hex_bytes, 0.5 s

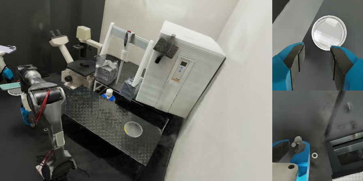R -373 731 592, -6 100 7, 75 0 67, 26. L -636 685 813, -1 95 30, 100 1 -1, 45. Camera 782, 15 54 83, 96 -27 0

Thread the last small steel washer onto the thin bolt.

6E683576F7EA7E05D7D39800800800800800800B83
